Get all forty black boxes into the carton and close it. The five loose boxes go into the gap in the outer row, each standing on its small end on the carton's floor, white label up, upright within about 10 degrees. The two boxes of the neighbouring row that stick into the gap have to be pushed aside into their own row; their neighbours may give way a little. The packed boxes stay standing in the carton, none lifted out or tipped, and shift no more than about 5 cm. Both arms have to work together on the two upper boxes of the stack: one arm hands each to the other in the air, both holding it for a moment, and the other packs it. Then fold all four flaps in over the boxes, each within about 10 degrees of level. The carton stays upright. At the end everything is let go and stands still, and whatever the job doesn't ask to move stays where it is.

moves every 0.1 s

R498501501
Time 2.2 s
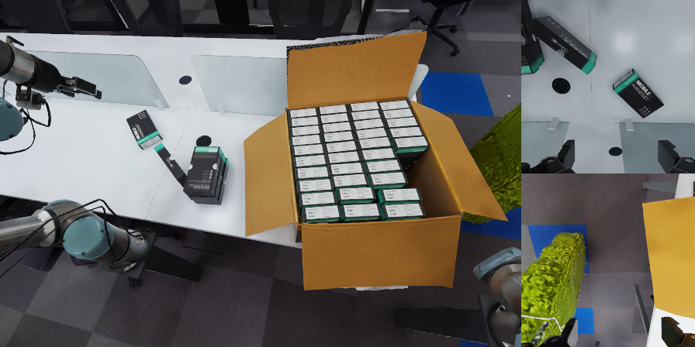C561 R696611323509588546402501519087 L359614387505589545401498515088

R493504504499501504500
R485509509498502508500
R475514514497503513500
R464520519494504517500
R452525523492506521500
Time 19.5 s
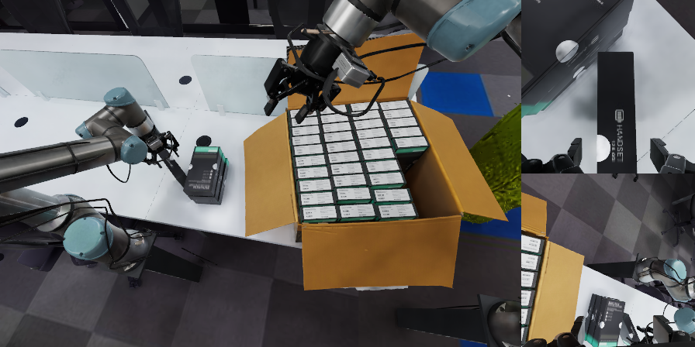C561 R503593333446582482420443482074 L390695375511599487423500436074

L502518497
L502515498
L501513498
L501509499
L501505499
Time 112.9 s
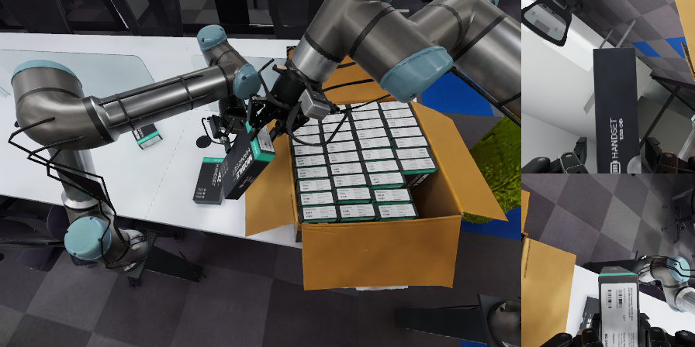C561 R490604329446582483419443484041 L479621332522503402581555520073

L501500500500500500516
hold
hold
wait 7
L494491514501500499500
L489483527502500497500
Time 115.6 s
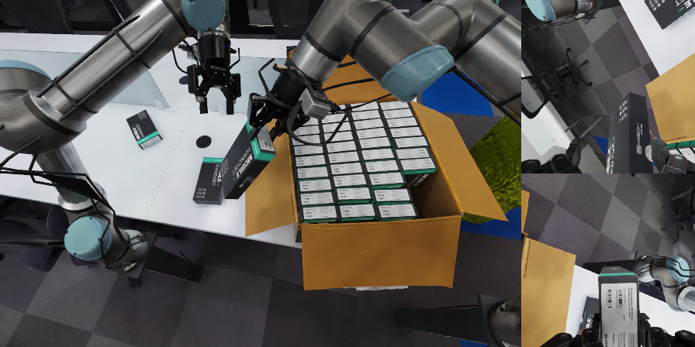C561 R490604329445582483419443484041 L465606350496566425560562551076

L487490508527504519500
L488490508525503518500
L489491507523503517500
L492493506517502512500
L495496504511501508500
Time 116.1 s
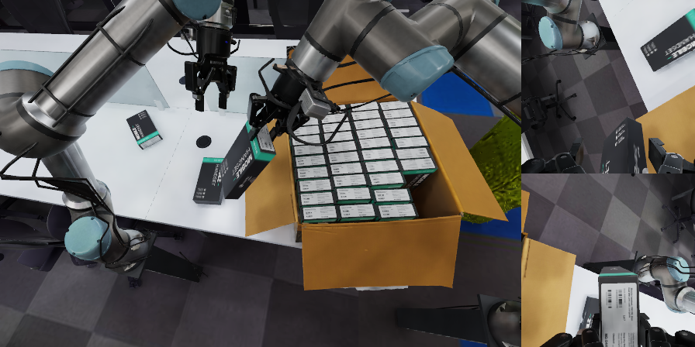C561 R490604329445582483419443484041 L461604352480579443551558563072

L497498503506501505500
L499499502503500503500
hold
hold
R506499504499502499490
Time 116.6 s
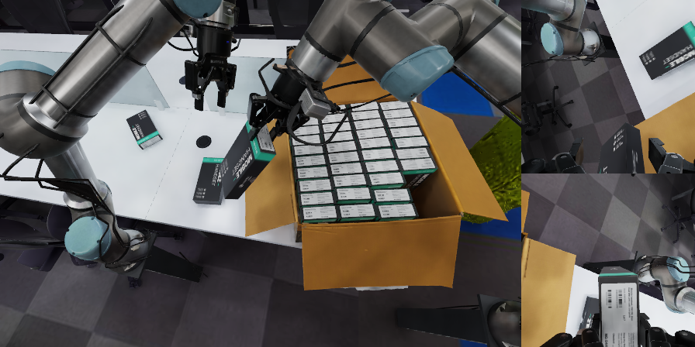C561 R490604329445582483419443484041 L461603353477581446549558566072

R526497514497509497490
R556495528494519493490
R593492542490531489490
R629489549485543486490
R611491539487536489490
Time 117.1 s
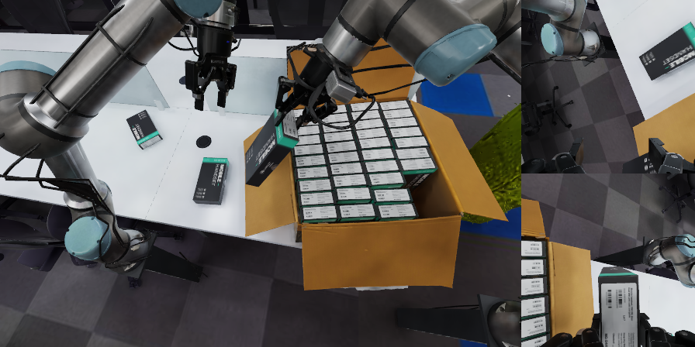C561 R509603339449585488414449507041 L461603353477581446549558566072

R633493536485544487490
R600495523489533491490
R626497519486542488490
R649500511483551487490
R625501506485543489490
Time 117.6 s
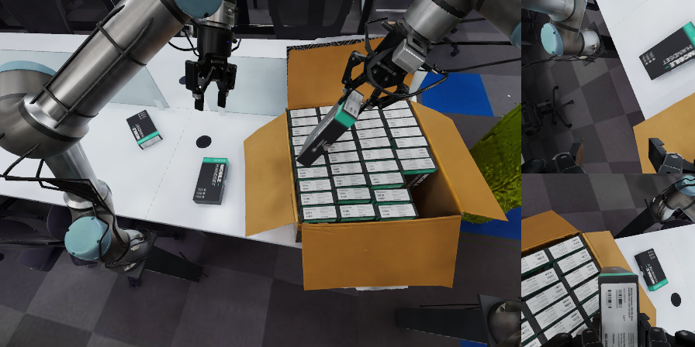C561 R546602347457590496421464550041 L461603353477581446549558565072

R641505495483551488490
R603505492488538491490
R617509481485544490490
R624513469484549489490
R600511472487540491490
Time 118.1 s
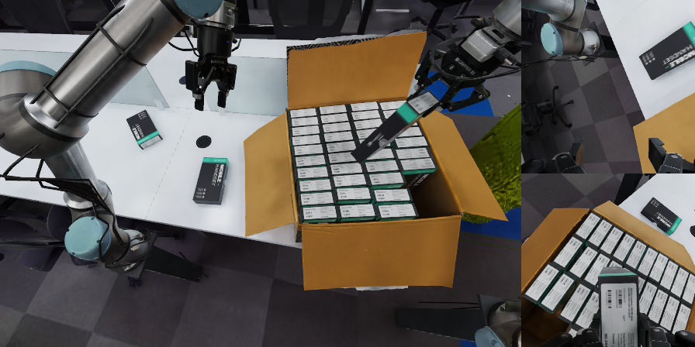C561 R583604345466594500451483585041 L461603353477581446549558565072

R601515464486542491490
R592516461487541492490
R583517460488538492490
R565514465490531494490
R544510475493521496490
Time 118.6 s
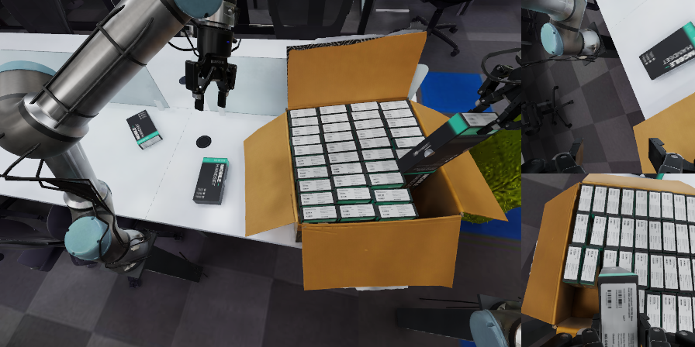C561 R609608335474597499487497599041 L461603353477581446549558565072

R526506484496513497490
R514503491498507499490
R507501496499503499490
R503500498
R502500499
